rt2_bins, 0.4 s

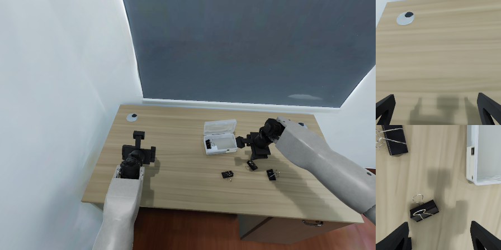R 600 -226 107, 11 17 -98, 99 4 11, 65. L 607 272 125, 80 6 -60, -2 -99 -13, 89. Base. Camera 158 62 841, 63 0 -77, 0 -100 0

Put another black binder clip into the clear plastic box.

0 113 96 127 116 136 126 67 128 128 128 128 128 128 2 128 128 128
